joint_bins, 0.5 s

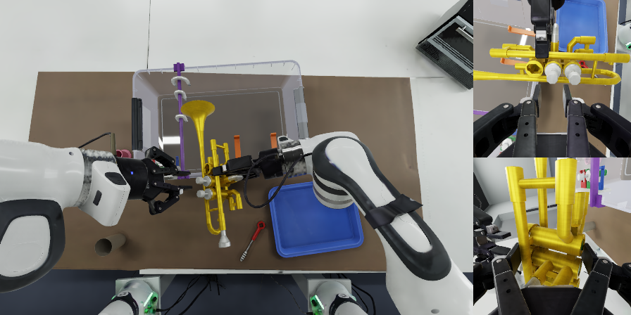R joints -1 10 24 -112 82 108 -20, 489 46 307, -21 96 -19, -14 -22 -97, 76. L joints -9 -14 -11 -110 -39 105 68, 472 117 383, 0 -59 -81, -97 -20 14, 30. Camera 460 4 891, 13 -1 -99, 1 -100 1

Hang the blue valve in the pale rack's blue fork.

128 128 128 128 128 128 128 104 127 128 129 127 127 128 128 82
